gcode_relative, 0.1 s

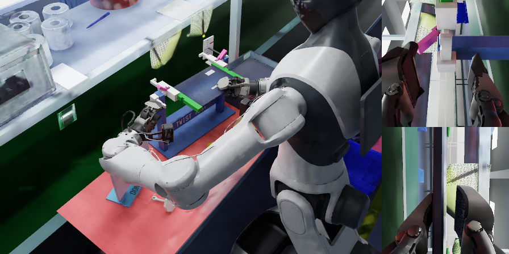R 354 26 301, 74 68 0, 0 0 100, 20. L 431 275 298, 27 -96 0, 1 0 -100, 48. Camera -311 890 1140, 49 -52 -69, -73 -69 0

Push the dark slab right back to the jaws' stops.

T1 G91 G1 X0.0 Y0.0 Z0.0 A0.0 B0.0 C0.0 S18.0
T2 G91 G1 X-2.1 Y-0.4 Z-0.4 A0.0 B0.0 C-0.1 S48.5
